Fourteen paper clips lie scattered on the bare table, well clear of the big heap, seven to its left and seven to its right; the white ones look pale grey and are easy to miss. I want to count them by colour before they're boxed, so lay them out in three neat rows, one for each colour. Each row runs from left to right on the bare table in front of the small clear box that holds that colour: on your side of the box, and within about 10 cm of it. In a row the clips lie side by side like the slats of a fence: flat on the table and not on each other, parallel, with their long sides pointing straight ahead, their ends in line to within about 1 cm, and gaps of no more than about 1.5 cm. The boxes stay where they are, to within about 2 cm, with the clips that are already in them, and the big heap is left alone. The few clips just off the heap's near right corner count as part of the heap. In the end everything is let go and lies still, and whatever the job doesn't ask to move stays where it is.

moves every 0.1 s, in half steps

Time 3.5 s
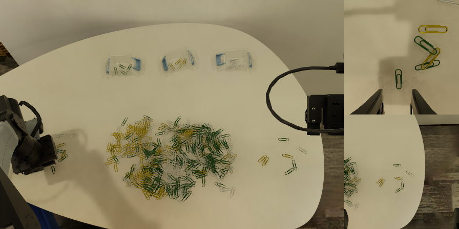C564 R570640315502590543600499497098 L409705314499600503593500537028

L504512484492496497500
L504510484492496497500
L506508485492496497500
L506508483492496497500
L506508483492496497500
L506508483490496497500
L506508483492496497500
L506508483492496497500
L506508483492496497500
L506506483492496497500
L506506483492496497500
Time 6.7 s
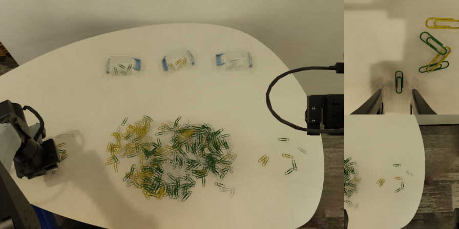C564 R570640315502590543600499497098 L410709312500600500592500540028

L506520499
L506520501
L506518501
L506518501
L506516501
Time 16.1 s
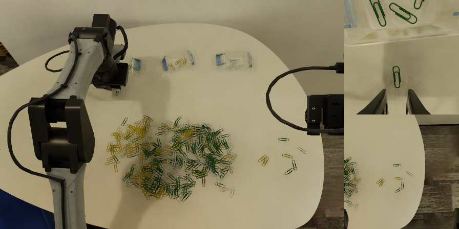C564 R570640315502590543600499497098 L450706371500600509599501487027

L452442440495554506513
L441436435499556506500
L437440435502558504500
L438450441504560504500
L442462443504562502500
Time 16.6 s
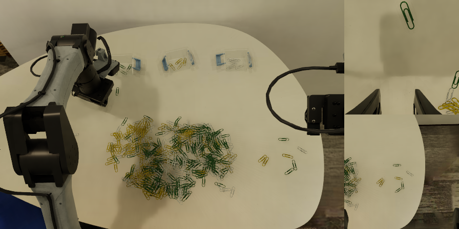C564 R570640315502590543600499497098 L439702357499600502590501456034

L442468445504562502500
L442468445504562502500
L441466447506562501500
L443472447506564501500
L445478448506564501500
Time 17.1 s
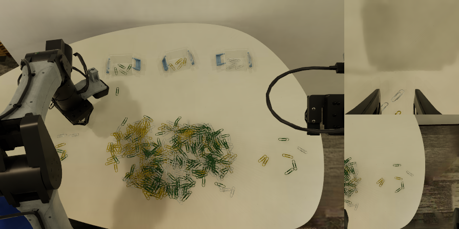C564 R570640315502590543600499497098 L428702344500600498569499427034

L453490454504564500500
L458498461504564500500
L468504476506564501500
L477506485506564501500
L484506496508560501500
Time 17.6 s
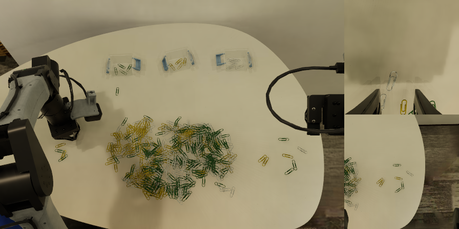C564 R570640315502590543600499497098 L422707336500600495537496407034

L490506503510554501500
L492500503508538501500
L492500503508526501500
L492500503506518501500
L492498499504510500500
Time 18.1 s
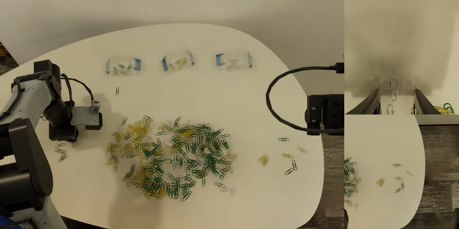C564 R570640315502590543600499497098 L422710337500600498516498401034

L492500499504506500500
L494504497
L494506495
L494506495
L494504497
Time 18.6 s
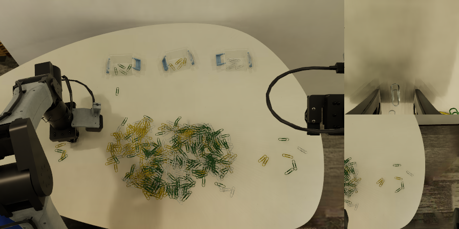C564 R570640315502590543600499497098 L422712337499600500514500401034

L494506495
L494504495
L494504495
L494504495
L494504495
L494504495
L494504495
L494504495
L494504495
L496504496500498500473
L498506498500498500473
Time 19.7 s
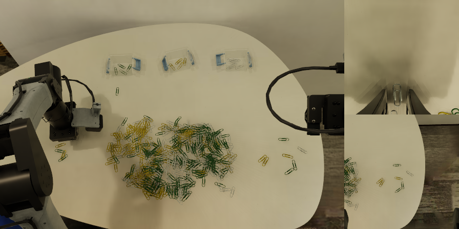C564 R570640315502590543600499497098 L422712337499600501513501401014

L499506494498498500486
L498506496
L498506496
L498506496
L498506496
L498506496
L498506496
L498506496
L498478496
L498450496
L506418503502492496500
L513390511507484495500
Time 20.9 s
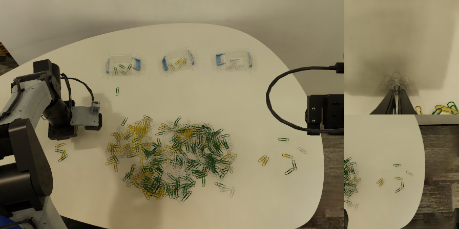C564 R570640315502590543600499497098 L422709338499600499514500401006

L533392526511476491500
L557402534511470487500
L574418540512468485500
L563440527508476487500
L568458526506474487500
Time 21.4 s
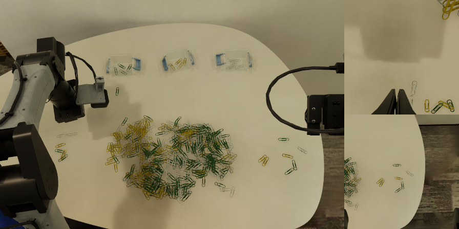C564 R570640315502590543600499497098 L429697346502600507526506404004

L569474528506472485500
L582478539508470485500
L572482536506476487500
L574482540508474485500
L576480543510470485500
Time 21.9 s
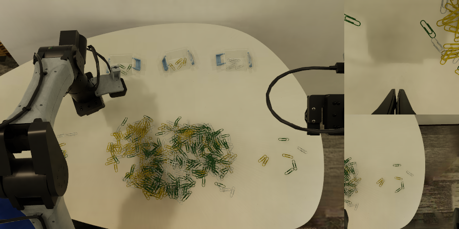C564 R570640315502590543600499497098 L442696351506599509539506408004

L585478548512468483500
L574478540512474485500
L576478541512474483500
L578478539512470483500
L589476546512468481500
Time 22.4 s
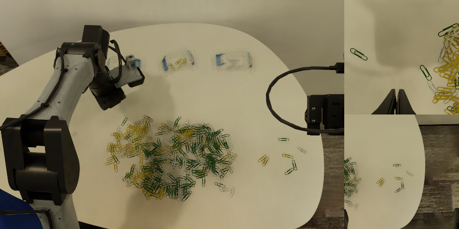C564 R570640315502590543600499497098 L455696357510599514553507415004

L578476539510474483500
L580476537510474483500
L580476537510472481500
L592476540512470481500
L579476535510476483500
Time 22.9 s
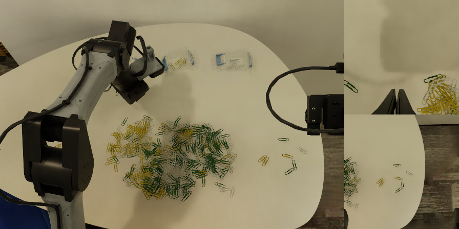C564 R570640315502590543600499497098 L470697361514597518564506423004

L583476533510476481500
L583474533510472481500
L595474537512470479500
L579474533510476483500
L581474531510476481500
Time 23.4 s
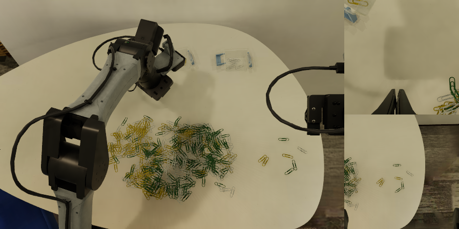C564 R570640315502590543600499497098 L485697365518596523573503431004

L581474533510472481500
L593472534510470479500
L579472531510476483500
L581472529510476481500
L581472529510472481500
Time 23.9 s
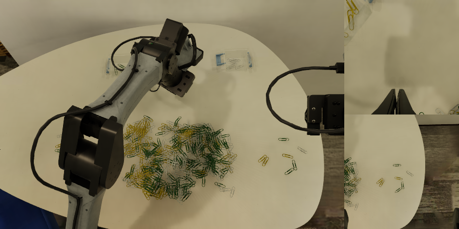C564 R570640315502590543600499497098 L499697368522594527581498441004

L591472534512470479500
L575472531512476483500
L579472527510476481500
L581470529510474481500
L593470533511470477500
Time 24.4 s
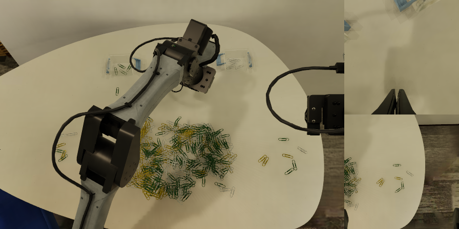C564 R570640315502590543600499497098 L514697371526591532587492452004

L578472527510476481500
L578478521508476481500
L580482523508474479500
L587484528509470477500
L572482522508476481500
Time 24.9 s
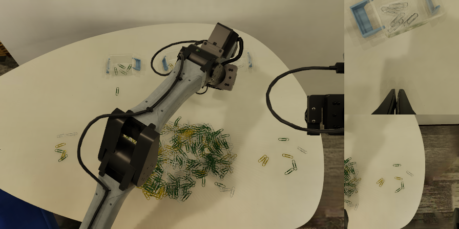C564 R570640315502590543600499497098 L529700373530588537592484463004

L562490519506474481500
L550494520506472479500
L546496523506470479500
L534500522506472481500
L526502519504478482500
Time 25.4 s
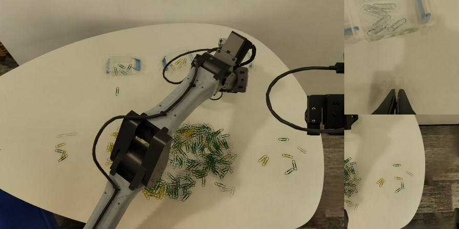C564 R570640315502590543600499497098 L536704373532586540594476476004

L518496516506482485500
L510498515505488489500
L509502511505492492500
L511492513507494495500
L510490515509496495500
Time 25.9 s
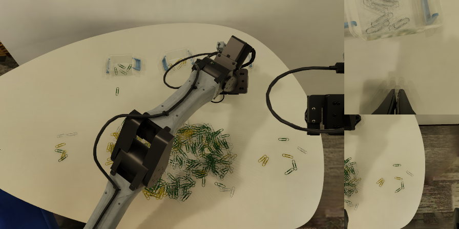C564 R570640315502590543600499497098 L537707374532585541594473481004

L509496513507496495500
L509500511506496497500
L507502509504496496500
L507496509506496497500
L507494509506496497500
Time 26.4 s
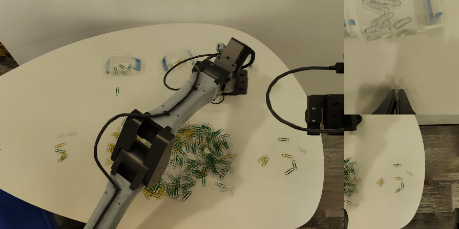C564 R570640315502590543600499497098 L537709374533585541594473481004

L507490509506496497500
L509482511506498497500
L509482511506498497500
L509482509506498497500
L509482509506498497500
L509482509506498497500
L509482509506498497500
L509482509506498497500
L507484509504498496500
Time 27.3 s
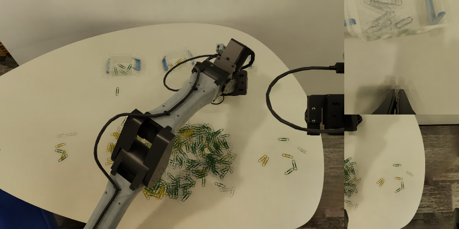C564 R570640315502590543600499497098 L537709374532585542595473482004

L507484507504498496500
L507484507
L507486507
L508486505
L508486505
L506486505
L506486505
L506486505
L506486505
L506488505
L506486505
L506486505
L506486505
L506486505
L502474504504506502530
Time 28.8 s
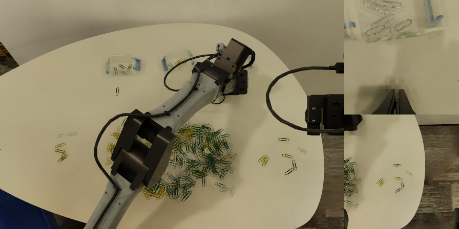C564 R570640315502590543600499497098 L538709375533584543594472482011

L498464502505510507530
L473452491504520515517
L444450478502528522500
L417454469497528526500
L403442465498528522500
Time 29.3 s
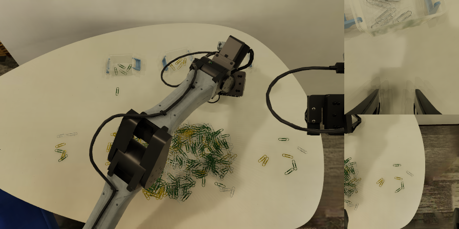C564 R570640315502590543600499497098 L532706372529587539594481472034

L397436470500526516500
L399446471500528514500
L405460467500528514500
L411470464498530516500
L441474471499524510500
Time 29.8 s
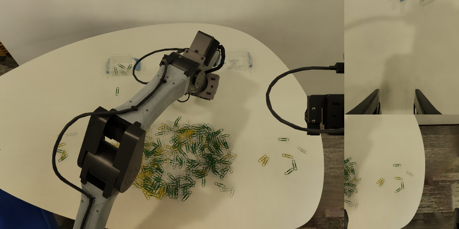C564 R570640315502590543600499497098 L513702367523591535592492461034

L439472471499524508500
L431470468499526508500
L414472460497528512500
L434466475499522506500
L435468473499524508500
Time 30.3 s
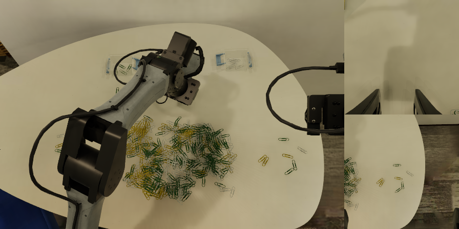C564 R570640315502590543600499497098 L500701364520593531588497452034

L431472466497526508500
L417478454495528511500
L436476463495522508500
L431474466495522508500
L432476462495526508500
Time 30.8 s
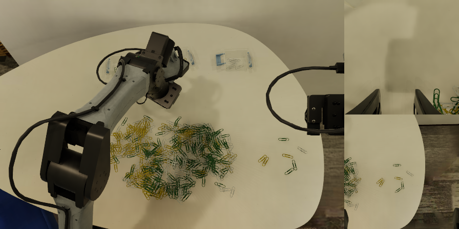C564 R570640315502590543600499497098 L487701360516595526582502442034

L417480452493528509500
L436478459493522505500
L434476460493524505500
L432478458493526505500
L419482449491530507500
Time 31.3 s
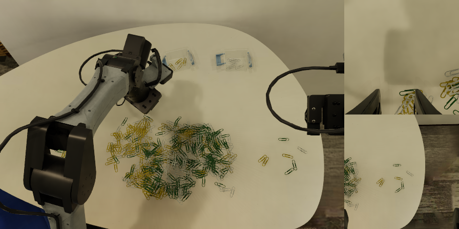C564 R570640315502590543600499497098 L473700356513597521574505433034

L439482455493524505500
L438480457493524505500
L437482455491526505500
L423484449489530507500
L439484455491524505500
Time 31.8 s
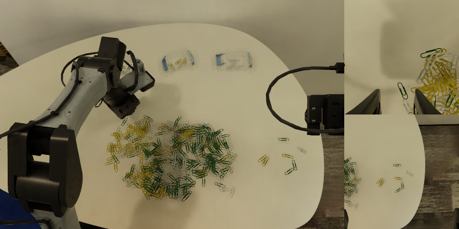C564 R570640315502590543600499497098 L459700352509598517566507425034

L435482452491524505500
L433482448489526505500
L422484445489530507500
L439484453489522505500
L437486451489524505500
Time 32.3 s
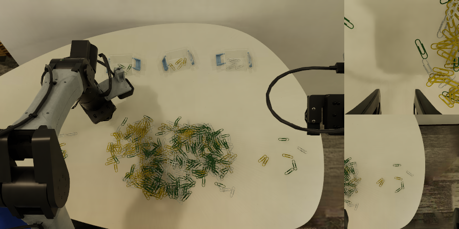C564 R570640315502590543600499497098 L445700348506599512557506418034

L435484449489526507500
L424484443487530507500
L439484449489522505500
L437490449487524505500
L440498445487528505500
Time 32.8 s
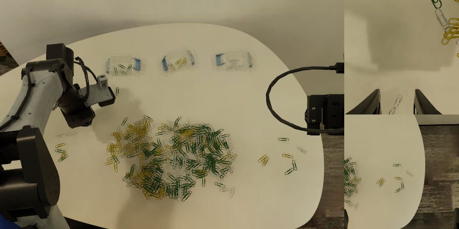C564 R570640315502590543600499497098 L432700344502600508547506412034

L432502442485530504500
L436518445485534504500
L449526452485536504500
L474528459488534503500
L489534469490532499500
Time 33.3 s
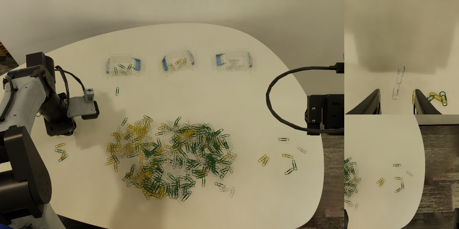C564 R570640315502590543600499497098 L421703339498600503532504405034

L499538474490532497500
L503532476491526495500
L504530478491520495500
L506528479492514495500
L507524477492510495500
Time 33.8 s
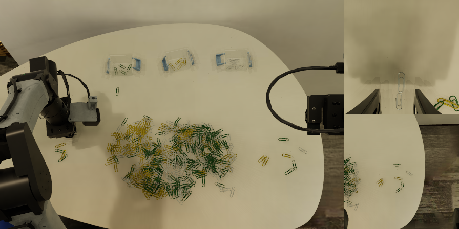C564 R570640315502590543600499497098 L421707339498600503520504402034

L507526473491508495500
L507526475491504495500
L507526475491504495500
L507526475491502495500
L507522475491502495500
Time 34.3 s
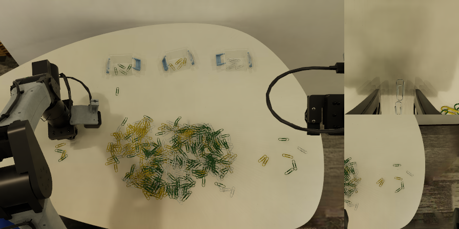C564 R570640315502590543600499497098 L421710339497600503519504402034

L505520474491502495500
L507516473491502495500
L507514471491502493500
L507512471491502493500
L507510473491502493500
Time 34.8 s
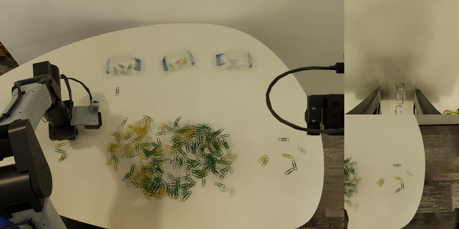C564 R570640315502590543600499497098 L420712339497600504519504402034

L509510473491502493500
L509510473491502493500
L509510471491502493500
L509508471491502493500
L509508471489502493500
L509508471489502493500
L509508471491502493500
L509508471491502493500
L509508471491502493500
L509508471489502493500
L509508471489502493500
L509508471491502493500
L509508471491502493500
L509508471491502493500
L509508471491502493500
L509508471491502493500
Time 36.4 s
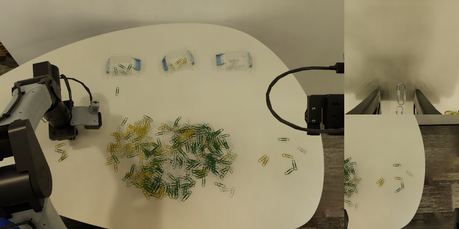C564 R570640315502590543600499497098 L420712339497600504518505402034

L509508473489500495500
L509508473489500495500
L506508479491500495473
L506508485494500497473
L503508490496500498486
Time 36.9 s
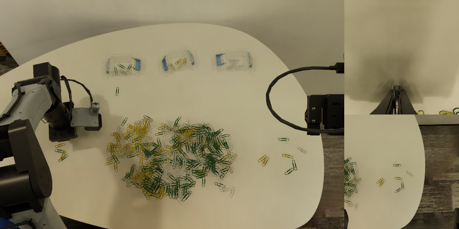C564 R570640315502590543600499497098 L421712338498600502517503402006

L502506496
L502506496
L502506496
L502506496
L502506496
L502506496
L502506496
L502506496
L502506496
L502494496
L502484496
L502466496
L502450496
L502450498
L500454504
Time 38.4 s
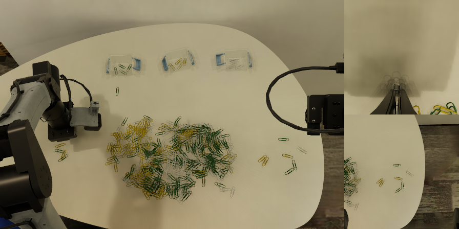C564 R570640315502590543600499497098 L421710337498600500517500402006

L500462504
L500466504
L499466506
L499466508506500501500
L499466508506500501500
L499466508506500501500
L499466508506500501500
L499466508506500501500
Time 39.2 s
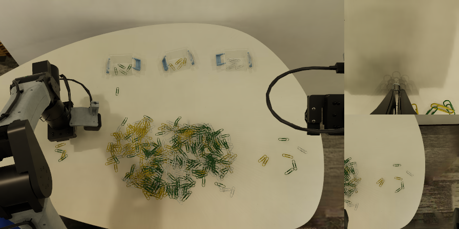C564 R570640315502590543600499497098 L421710336498600499517499402006

L499468508506500501500
L499472508506500501500
L500484504
L500494500
L500496500
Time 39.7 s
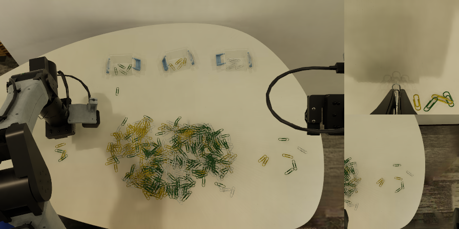C564 R570640315502590543600499497098 L421706337498600501517501402006

L500496500
L500496500
L500496502
L500496502
L500496502
L500496502
L500496502
L500496502
L500496502
L500496502
L502484502502492498500
L502472502504486496500
L519446514507474495500
L532428522509466491500
L555440534509464489500
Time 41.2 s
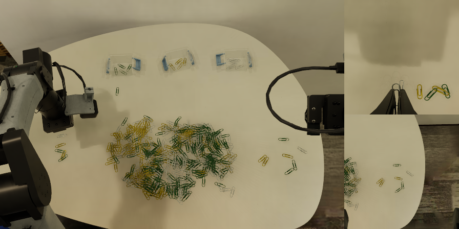C564 R570640315502590543600499497098 L422697341500600507527507404006

L575464534506466487500
L591488536502468486500
L566502523499474488500
L562512525499474488500
L565524527497472488500
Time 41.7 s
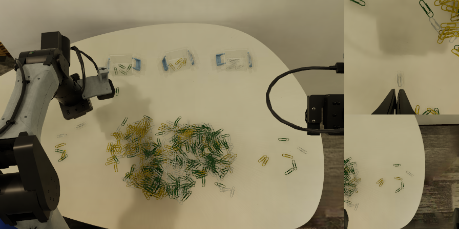C564 R570640315502590543600499497098 L436690347505599513540510409005

L578524539499470488500
L566526536499476490500
L568528536501476490500
L568528538503472488500
L579526547505470489500
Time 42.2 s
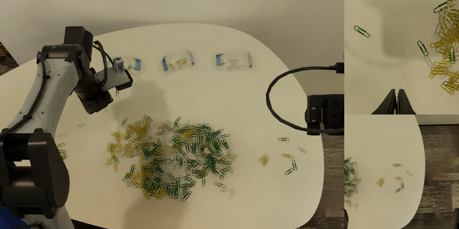C564 R570640315502590543600499497098 L448690351509598515552508415005

L566526540503476490500
L570526540503476488500
L572526540503472488500
L584526544504470486500
L570526538503476488500
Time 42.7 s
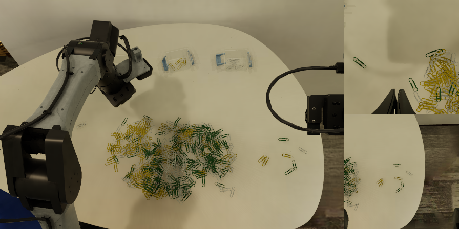C564 R570640315502590543600499497098 L463690357513597520562507422005

L572528536503476488500
L574526538503474488500
L588526544506472487500
L570528536503476488500
L573528532503476488500
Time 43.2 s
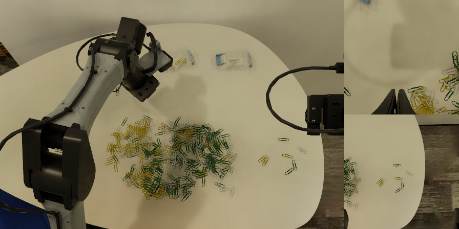C564 R570640315502590543600499497098 L477690361518596524570505429005

L574528536503474488500
L588526542506472487500
L572528536503476488500
L575528532503476488500
L575528534503474488500
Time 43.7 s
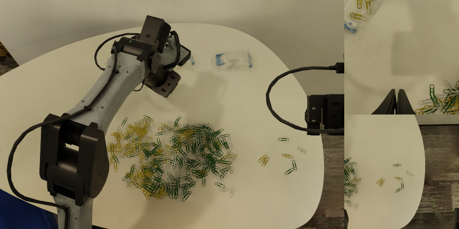C564 R570640315502590543600499497098 L490690364522594527578500438005

L588526538506472487500
L569528534505476491500
L573530530503476490500
L573530534503472488500
L586530538506470487500
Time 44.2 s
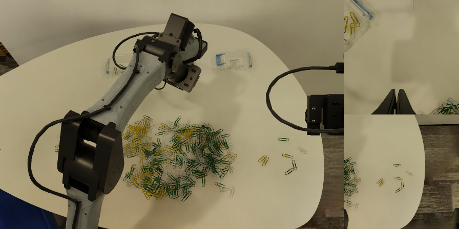C564 R570640315502590543600499497098 L503690367526591531584495446005

L567532530505476491500
L573532528503476488500
L577530531503474488500
L590528538506472485500
L569534528505478491500
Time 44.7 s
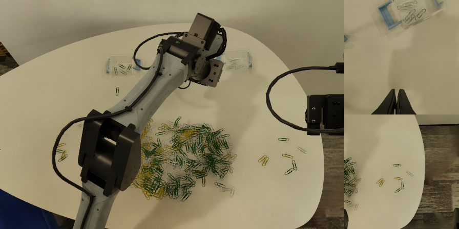C564 R570640315502590543600499497098 L519690370531588536589487456005

L572542524503476490500
L574546526503474488500
L583546533504470484500
L564546525503476490500
L556554522501474488500
